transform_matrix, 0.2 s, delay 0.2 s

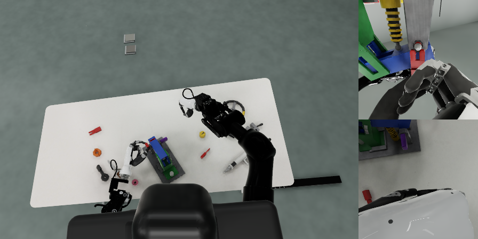R 527 -66 175, -20 40 -90, 93 35 -5, 0, tips -37 136 215, -32 151 202, -40 120 159, -60 125 150, -80 130 142. L 395 116 136, 44 -84 30, 88 47 3, 21, tips 36 126 222, 32 164 207, 41 123 159, 61 128 151, 82 135 145. Camera 22 -29 1224, 41 -1 -91, -6 -100 -2
right matrix: -0.298 0.934 -0.199 0.527 0.847 0.355 0.397 -0.066 0.441 -0.050 -0.896 0.175; gripper: 0.000; thumb: -0.037 0.136 0.215; index: -0.032 0.151 0.202; middle: -0.040 0.120 0.159; ring: -0.060 0.125 0.150; little: -0.080 0.130 0.142
left matrix: 0.170 0.880 0.443 0.395 -0.249 0.474 -0.845 0.116 -0.953 0.034 0.300 0.136; gripper: 0.021; thumb: 0.036 0.126 0.222; index: 0.032 0.164 0.207; middle: 0.041 0.123 0.159; ring: 0.061 0.128 0.151; little: 0.082 0.135 0.145

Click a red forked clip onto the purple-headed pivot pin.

right matrix: -0.299 0.933 -0.199 0.527 0.846 0.355 0.397 -0.066 0.441 -0.050 -0.896 0.175; thumb: -0.036 0.136 0.215
left matrix: 0.172 0.881 0.442 0.396 -0.246 0.472 -0.846 0.116 -0.954 0.037 0.298 0.133; gripper: 0.000; thumb: 0.036 0.125 0.222
